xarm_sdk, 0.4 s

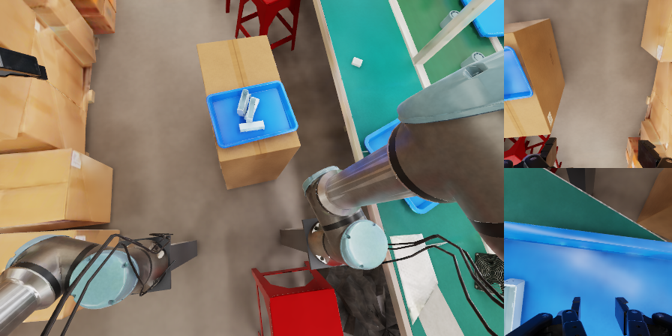R 239 -633 73, 1 -1 -100, 86 51 0, 42. L 375 359 424, 48 -1 -87, 3 100 1, 88. Camera 68 -3 764, 27 -9 -96, -11 -99 6
right.set_servo_cartesian([239.4, -632.9, 73.3, -180.0, 0.7, 120.9])
right.set_gripper_position(407)
left.set_servo_cartesian([375.0, 358.7, 424.3, 179.7, 29.0, 178.2])
left.set_gripper_position(850)

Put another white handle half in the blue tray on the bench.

right.set_servo_cartesian([337.8, -484.4, 71.5, -179.9, 0.6, 131.3])
right.set_gripper_position(406)
